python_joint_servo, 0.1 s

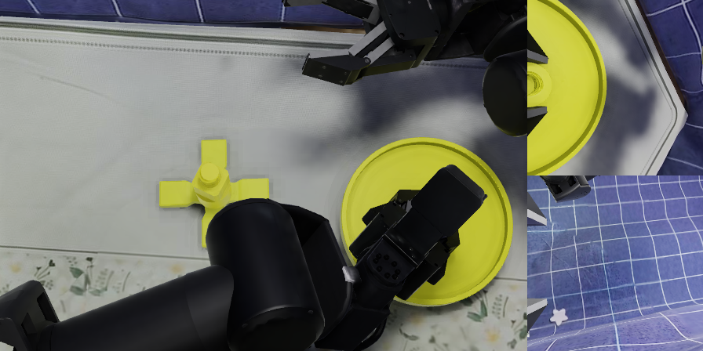R joints -38 -21 46 -57 -53 -11 82, 454 -10 231, -19 96 20, 97 21 -13, 69. L joints -24 15 -68 -105 52 48 41, 313 -158 50, 49 -50 -72, -70 -71 1, 40. Camera 155 26 840, 25 0 -97, -1 -100 0
right.servo_j([-0.670, -0.372, 0.809, -0.987, -0.926, -0.198, 1.438])
right.gripper.move(0.069)
left.servo_j([-0.414, 0.257, -1.195, -1.839, 0.902, 0.830, 0.708])
left.gripper.move(0.040)

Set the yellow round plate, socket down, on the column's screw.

left.servo_j([-0.427, 0.276, -1.119, -1.944, 1.018, 0.929, 0.754])
left.gripper.move(0.000)
